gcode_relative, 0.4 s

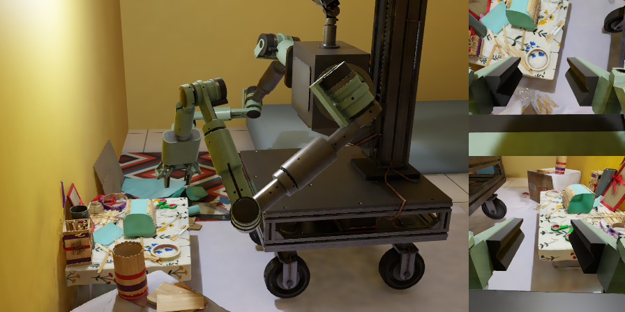R 506 -367 140, 9 95 -31, 100 -9 0, 48. L 539 235 279, 8 -50 -86, -98 -17 0, 47. Base. Head 0 34. Camera 567 1668 876, -12 -93 -34, -99 13 0

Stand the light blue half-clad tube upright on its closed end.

T1 G91 G1 X0.0 Y0.0 Z0.0 A0.0 B0.0 C0.0 S49.8
T2 G91 G1 X0.0 Y0.0 Z0.0 A0.0 B0.0 C0.0 S49.7
M100 (base) 19.7 4.0 0.0
